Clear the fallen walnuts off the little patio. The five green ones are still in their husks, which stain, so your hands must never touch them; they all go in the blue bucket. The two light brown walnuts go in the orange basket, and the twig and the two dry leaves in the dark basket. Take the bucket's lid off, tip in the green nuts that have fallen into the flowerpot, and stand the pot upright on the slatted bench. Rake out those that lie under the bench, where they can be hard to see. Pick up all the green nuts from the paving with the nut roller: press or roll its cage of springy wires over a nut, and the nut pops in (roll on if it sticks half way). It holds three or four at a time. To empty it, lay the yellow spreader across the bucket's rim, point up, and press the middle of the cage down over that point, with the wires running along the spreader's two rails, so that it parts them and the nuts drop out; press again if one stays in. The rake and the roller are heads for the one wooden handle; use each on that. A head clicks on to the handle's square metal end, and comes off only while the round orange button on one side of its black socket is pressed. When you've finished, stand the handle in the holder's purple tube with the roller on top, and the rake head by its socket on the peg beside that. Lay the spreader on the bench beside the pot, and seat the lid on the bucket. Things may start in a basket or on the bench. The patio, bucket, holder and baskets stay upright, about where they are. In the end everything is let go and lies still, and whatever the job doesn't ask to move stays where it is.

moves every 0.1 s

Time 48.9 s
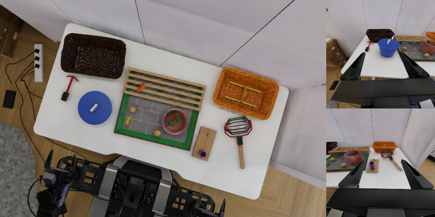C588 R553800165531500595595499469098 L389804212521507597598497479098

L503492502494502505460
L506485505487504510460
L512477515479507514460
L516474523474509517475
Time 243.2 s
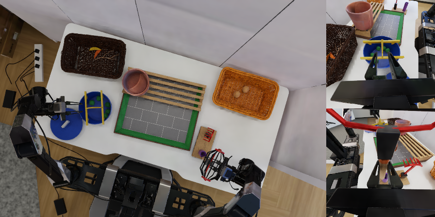C588 R544808204414525544545499589019 L406815262590543506506501400031

R498502503
R498499500
R499499500
hold
hold
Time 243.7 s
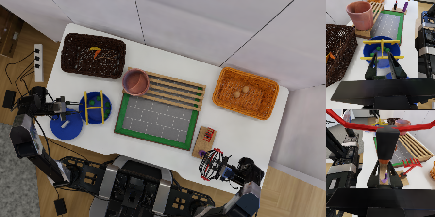C588 R544808204414525544545499589019 L406815262590543506506501400031

hold
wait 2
R498501505 L511506500
R497502510 L522512500
R498504508 L529514497
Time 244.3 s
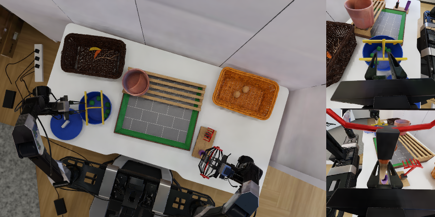C588 R543809206413524544545501589019 L410819263589544506507499400031

R499506503 L530512496
R501507501 L524509498
R501508501 L520507498
R501510501 L511503498501501500469
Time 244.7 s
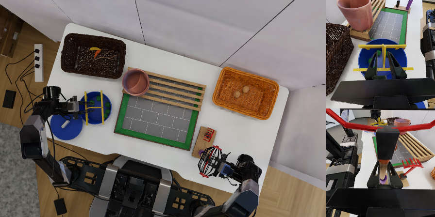C588 R543811207414525544545499589019 L418823263589544506507500400024

R501512502 L506499498501501500469
R501509501 L502498499500500500483
R500506499 L502498499
R500502499 L502498499
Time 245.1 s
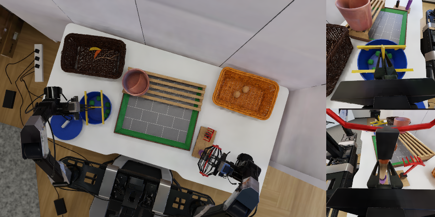C588 R543813207414524544545499589019 L418823262589544506507500400004

L502498499
L501489499
L501479500
L501472501
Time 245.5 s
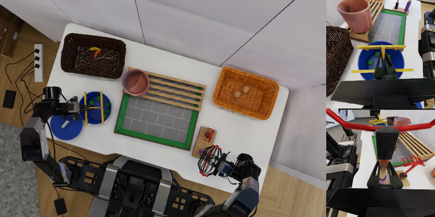C588 R543813207414524544545499589019 L418819262589545505506499400004

L501470501
L500481501
L500491501
hold
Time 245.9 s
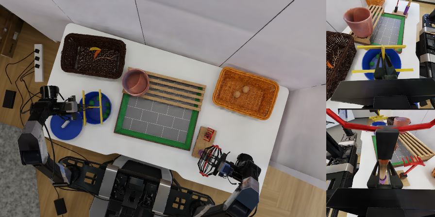C588 R543813207414524544545499589019 L418813262589545506506500400004

hold
hold
R500510500 L504500487
R500520500 L508500473500499499497
R500526501 L515499453500498499497
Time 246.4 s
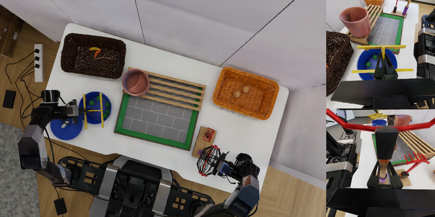C588 R543818207414525544545499589019 L420813256589544507508499400004

R500527501 L518498442
R501521501 L522499447501497500497
R501516501 L523501459501495501497
R500508501 L526501472503494500497
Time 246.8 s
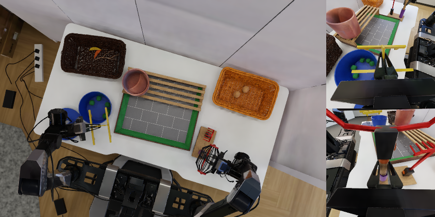C588 R543826207413525543545500589019 L429813240588545514516498401004

R500503501 L527501479502493500497
L533502486502491500497
L539503490502489500497
L548503495503486500497
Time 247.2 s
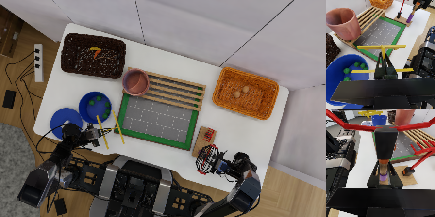C588 R543826207413525543545500589019 L441814237584545531536499407004

L554504499502484500497
L560506502501483500497
L562506505500482500497
L568503507501480499497
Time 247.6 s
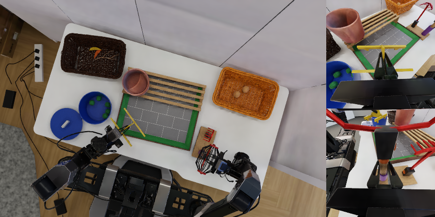C588 R543826207413525543545500589019 L462816241569546556563500422004

L572503509501478499497
L574504508500478500497
L572504509500478500497
L565502512501480499497
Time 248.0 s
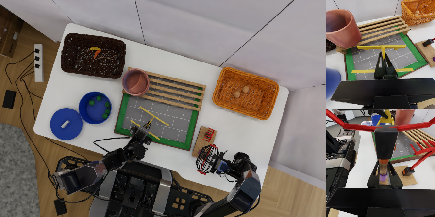C588 R543826207413525544545500589019 L487819246546547575585501448004

L557502515501481499497
L547502522501483499497
L541501528501485499497
L527501542501488499497
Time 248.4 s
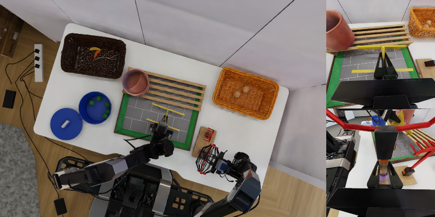C588 R543826207413525544545500589019 L504820254528547584595501467004

L518500554501490499497
L502499565501492499497
L495499565501495499497
L492498550500497499497
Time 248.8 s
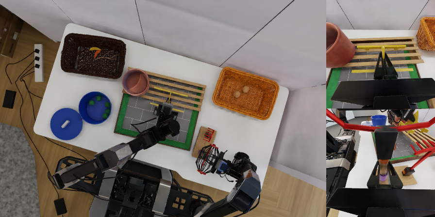C588 R543826207413525544545500589019 L505821275521547586597501475004

L494498535501497499497
L498497517
L501498505
L501498501
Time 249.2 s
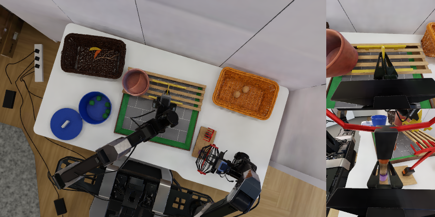C588 R543826207413525544545500589019 L504821282519547586597501477004

L500498501
hold
hold
L500498501
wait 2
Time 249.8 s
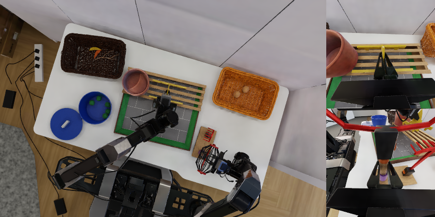C588 R543826207413525544545500589019 L504820282520546586597501477004

hold
R500500500500500500529 L501506500
R500500500500500500529 L501514499501501499497
R500500500500499500523 L500519499
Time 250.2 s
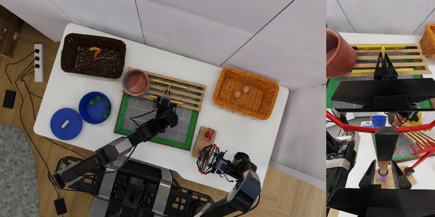C588 R543826207413524544545500589044 L505823282521545587597500477004

R500500500499499500505 L498520499
R509499495 L499510500500500501527
R518496490 L500505500500500500527
R530494487 L500504499500500500519
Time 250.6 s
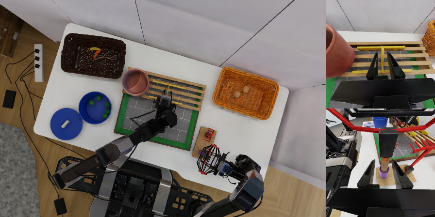C588 R547825204413524542543500590046 L505825282521544587597499476027

R535492486 L499504499
R529493489 L496495489
R522495492 L494485480
R511497495 L479478471496502502511
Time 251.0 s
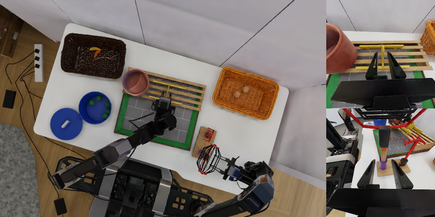C588 R556822200413524543544501590046 L503822278521545587597500476031

R505499498 L463478467493504504511
L443488473490505506506
L433497480488506506500
L425504485487505508500
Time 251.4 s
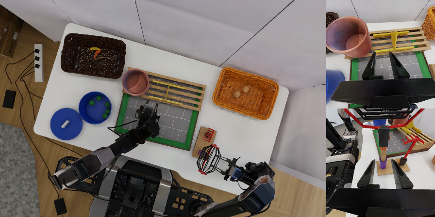C588 R557822200413524543545501589046 L483817267525558577594503467039

L424505485488504508500
L427503484488505507500
L427503484487505507500
L426503484487505507500
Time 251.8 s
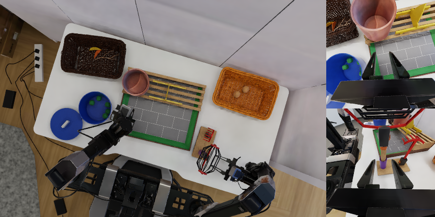C588 R557822200413524543544501590046 L456818261526572564590505457039

L426504483487505508500
L426504483488504508500
L427504483487504507500
L427505482487504507500
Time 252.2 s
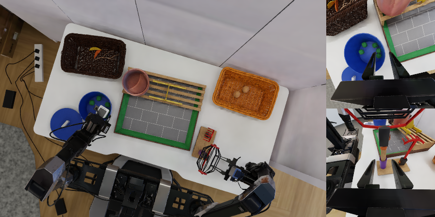C588 R557822200413524543544501590046 L429818254524584548584506447039

L427506483487503507500
L428511482487503507500
L428514483487502506500
L430520482486502506500
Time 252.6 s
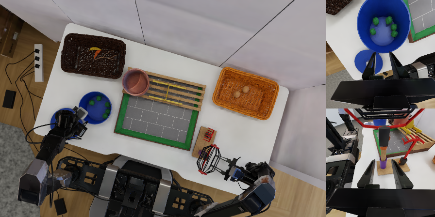C588 R557822200413524543544501590046 L402822248519593533578506438039

L431523482486502506500
L438526482487501505500
L443527482487500505500
L459521485489500503500
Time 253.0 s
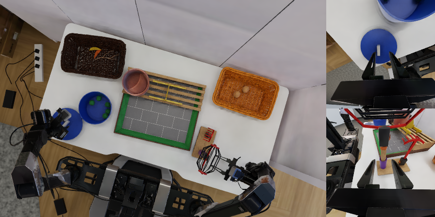C588 R557822200413524543544501590046 L379830242513597519574503433039

L471516489492500502500
L486509494496500501500
L495505496497498500500
L499502497
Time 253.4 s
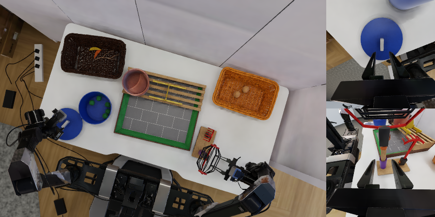C588 R557822200413524543544501590046 L374832241512598515574502432039

L499502498
L499503497
L500503498
L500502498
hold
